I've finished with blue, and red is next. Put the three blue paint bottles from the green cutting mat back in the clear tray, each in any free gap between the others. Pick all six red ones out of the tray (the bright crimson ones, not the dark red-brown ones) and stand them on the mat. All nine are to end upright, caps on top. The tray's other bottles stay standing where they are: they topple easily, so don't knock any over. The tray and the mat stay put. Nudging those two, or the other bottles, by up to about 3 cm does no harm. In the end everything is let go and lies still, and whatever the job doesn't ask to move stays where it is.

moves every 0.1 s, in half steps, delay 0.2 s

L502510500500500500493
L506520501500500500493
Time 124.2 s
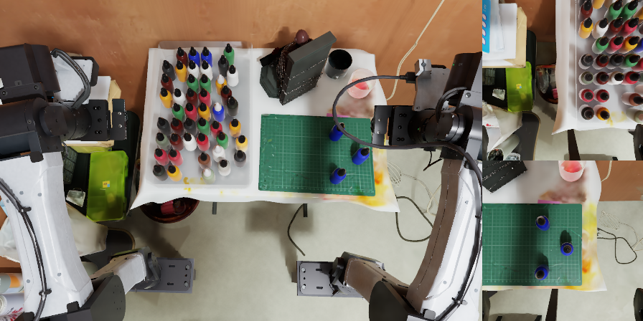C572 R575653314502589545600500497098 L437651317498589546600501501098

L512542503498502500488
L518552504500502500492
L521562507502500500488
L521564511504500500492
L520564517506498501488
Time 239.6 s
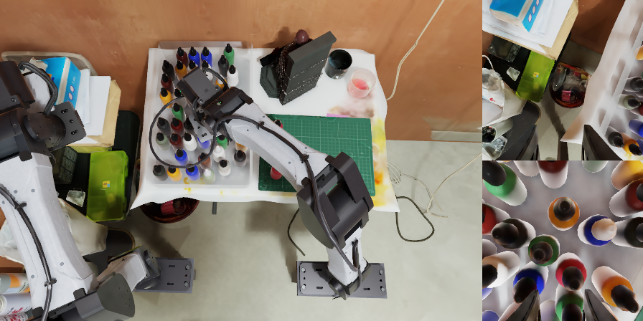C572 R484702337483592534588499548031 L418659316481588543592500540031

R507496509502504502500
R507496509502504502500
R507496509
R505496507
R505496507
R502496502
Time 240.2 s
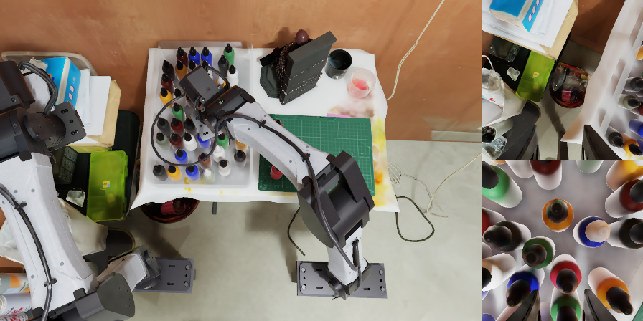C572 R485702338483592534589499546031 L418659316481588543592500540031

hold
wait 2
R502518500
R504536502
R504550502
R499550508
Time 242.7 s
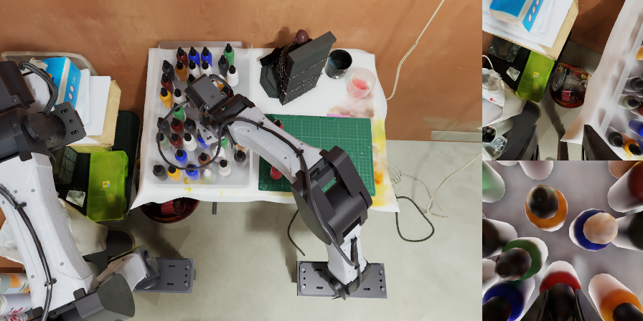C572 R486710339483592534589499545018 L418659316481588543592500540031

R505388493
R512420485
R514440484
R512460485
R509466489
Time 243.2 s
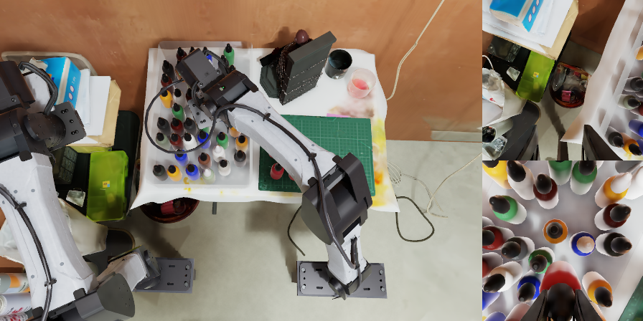C572 R484691341482591536589500545018 L418659316481588543592500540031

R505470493
R502472496
R500476498
R500474500
R498474500
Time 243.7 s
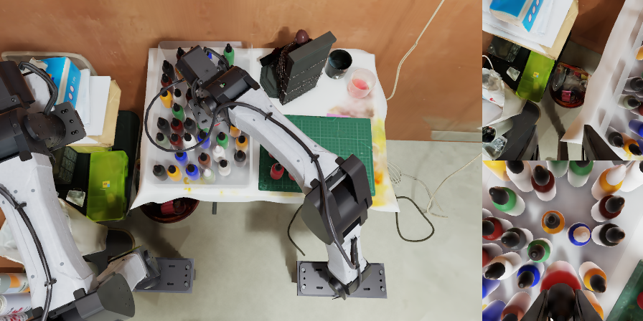C572 R485690340484593534589499545018 L418659316481588543592500540031

R498474502503500504490
R498478502
R500482500
R500488498
R500488498
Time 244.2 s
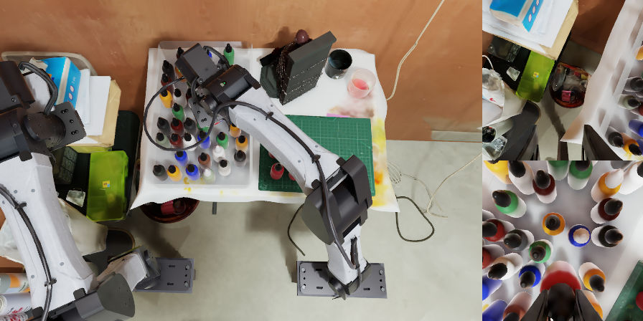C572 R485688340483592534589499545018 L418659316481588543592500540031

R500488498
R500488500
R500488500
R498492500
hold
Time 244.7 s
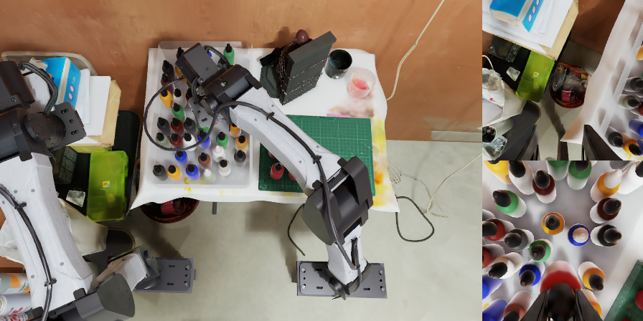C572 R485687340483592535589499545018 L418659316481588543592500540031

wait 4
R505494495
R511486493
R530478482500504500490
R550474474500506500490
R571486466500508498490
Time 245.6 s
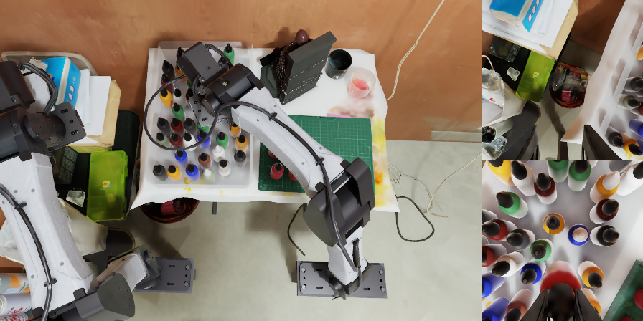C572 R486685339482592535589500545018 L418659316481588543592500540031

R583502464498508498490
R586516470497508496490
R581518480498508498490
R578516491500506498490
R579516494500506500490
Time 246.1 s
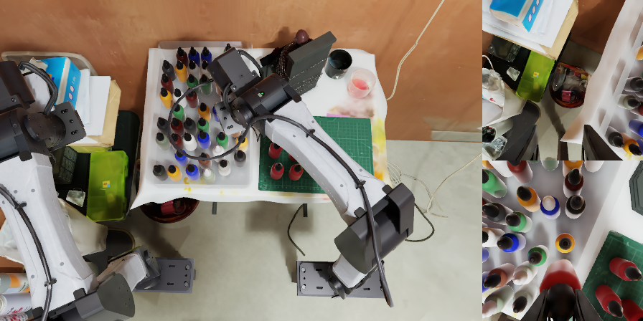C572 R501680332484592536592500539018 L418659316481588543592500540031

R578514502
R580516504500504500490
R577516511
R577518513498502498490
R572522521
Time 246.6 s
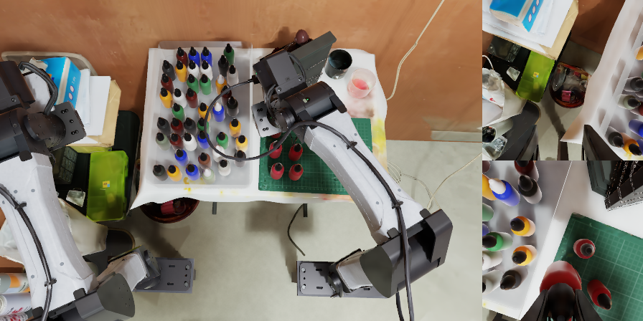C572 R520680332487591538595500532018 L418659316481588543592500540031

R570528523498500498490
R556548521498500498490
R542564517498500500490
R523580513498500500490
R510590513
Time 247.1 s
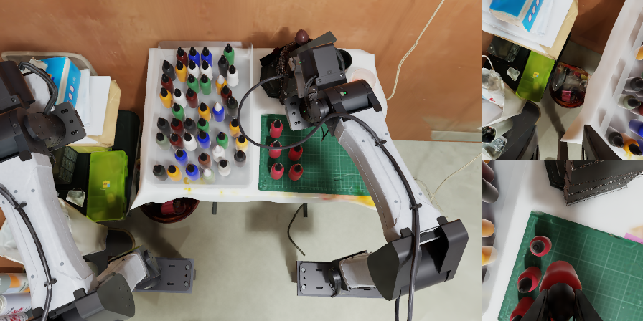C572 R536683335490592538596500527018 L418659316481588543592500540031

R502584514502500502490
R500578516504502502490
R500566518
R498560516
R498560514
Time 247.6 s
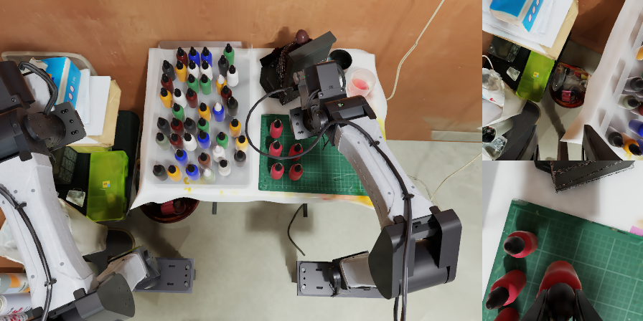C572 R539696335490592538597500525018 L418659316481588543592500540031

R499560510
R501556506
R502554502
R500552502
R500556500494502499490
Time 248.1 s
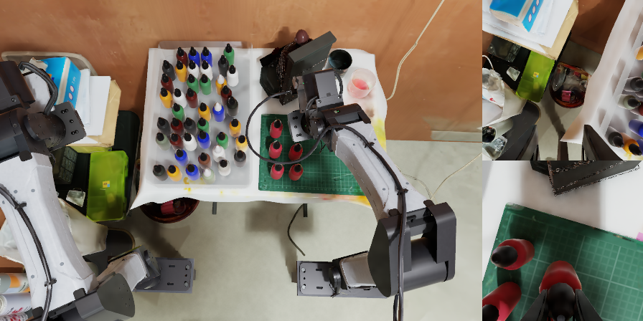C572 R539701337490591541597500525018 L418659316481588543592500540031

R500554498492502499490
R500554496492502499490
R500552496494500499490
R500554496492500499490
R500548496492502499490
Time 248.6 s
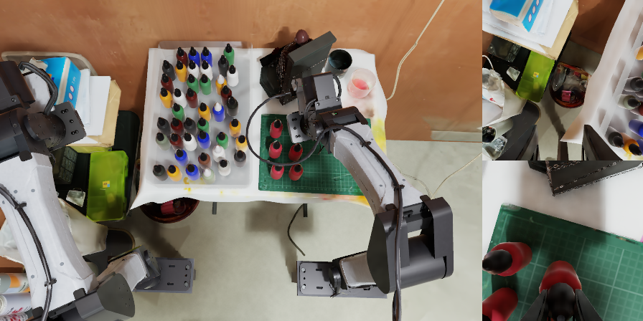C572 R539704338490590541597500525018 L418659316481588543592500540031

R500542496492500499490
R500538496494500499490
R501538494492502499490
R501538492492500499514
R501538492492500499513
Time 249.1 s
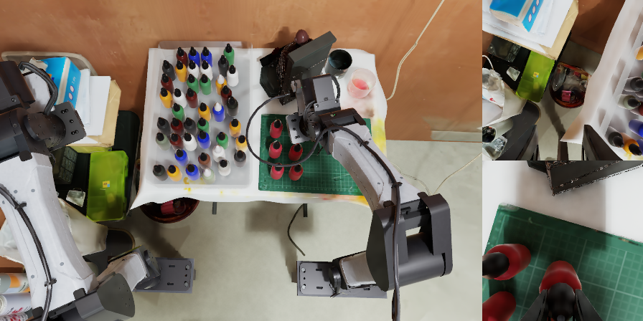C572 R539706338489590542597500525018 L418659316481588543592500540031

R501532492492500499511
R501520494
R500508498
hold
hold
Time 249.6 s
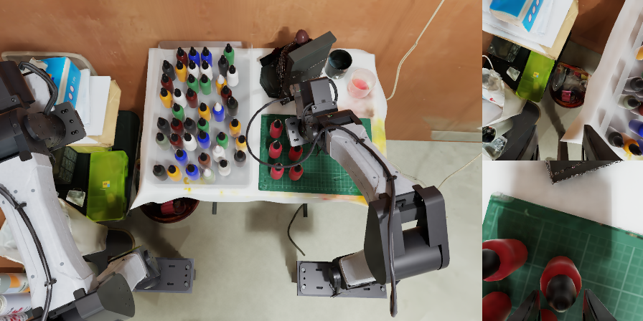C572 R539710337490592539597500525030 L418659316481588543592500540031

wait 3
R500484498
R500468498
R501426494
R500382496
R505354478
R512348453
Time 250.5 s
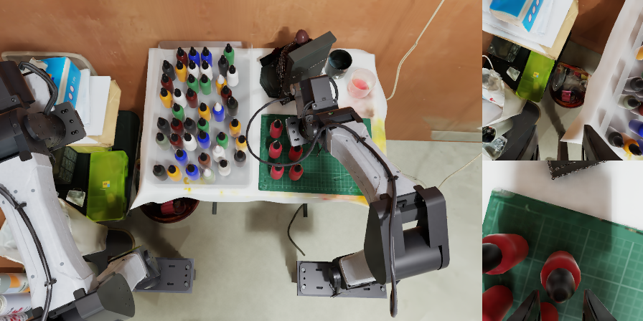C572 R539707337490593536597500525030 L418659316481588543592500540031

R516376431
R519406424
R516442437492502497500
R512460453494502497500
R507470473
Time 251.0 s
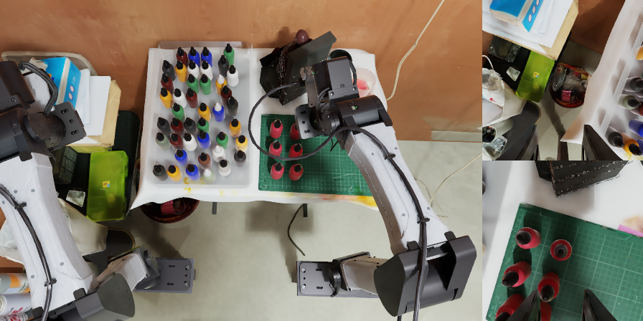C572 R540684331489591540597500525030 L418659316481588543592500540031

R504472484
R501470492
R500468496506500501500
R500468498508500501500
R500472498508500501500
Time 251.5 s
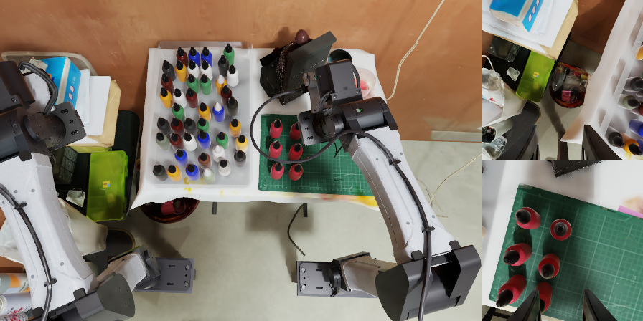C572 R541683327491593535597501524030 L418659316481588543592500540031

R500484498
R500496498
hold
hold
hold
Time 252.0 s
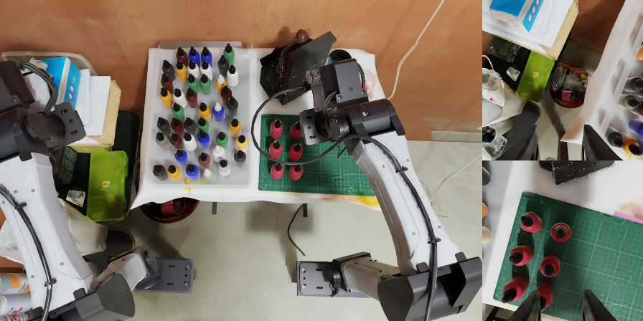C572 R541679327490592539597501524030 L418659316481588543592500540031

hold
hold
hold
hold
hold
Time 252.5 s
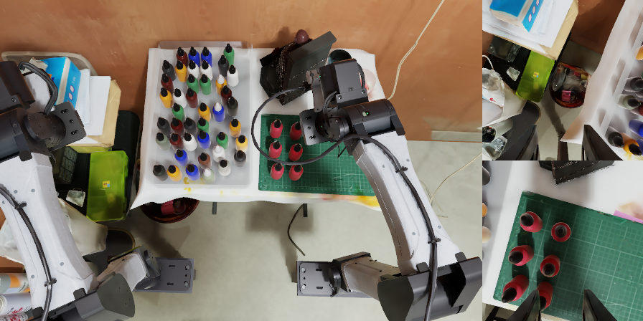C572 R541679327490592539597501524030 L418659316481588543592500540031

hold
hold
hold
hold
hold
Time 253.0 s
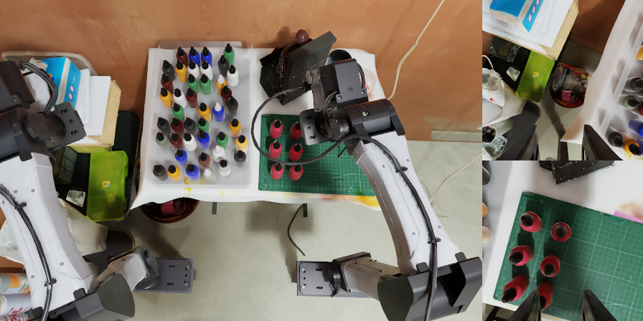C572 R541679327490592539597501524030 L418659316481588543592500540031

hold
hold
hold
hold
hold
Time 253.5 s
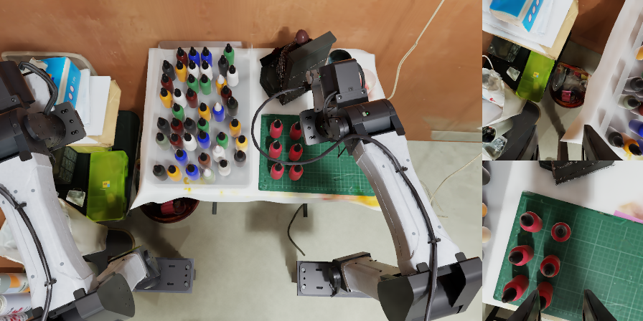C572 R541679327490592539597501524030 L418659316481588543592500540031

done
